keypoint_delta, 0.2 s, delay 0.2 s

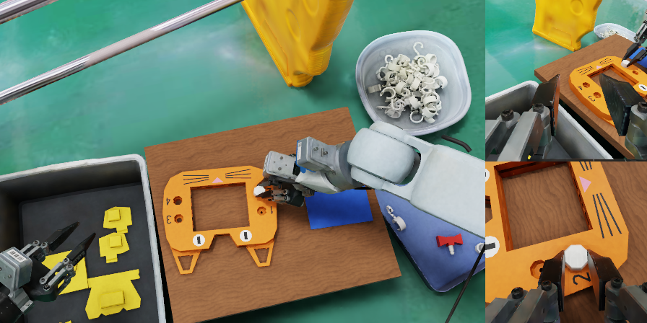R 34 1006 321, -58 81 8, 12 0 99, 21. L -257 870 206, 56 32 77, 83 -17 -53, 35. Camera 1193, 0 94 35, 100 0 0

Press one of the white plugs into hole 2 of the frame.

R500501499498501489502500515 L500500500504499498496501503
